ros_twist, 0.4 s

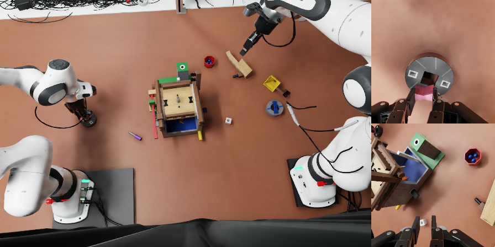R 478 -249 273, -27 47 -84, 66 -54 -51, 22. L 315 506 46, -22 12 -97, -48 -88 0, 30. Camera -165 28 1171, 35 -1 -94, -6 -100 -1

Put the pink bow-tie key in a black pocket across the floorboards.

right_twist: {linear: {x: 0.000, y: 0.000, z: 0.000}, angular: {x: 0.00, y: 0.00, z: 0.00}}
right_gripper: {position: 0.022}
left_twist: {linear: {x: 0.000, y: 0.001, z: 0.021}, angular: {x: 0.00, y: 0.00, z: 0.00}}
left_gripper: {position: 0.000}
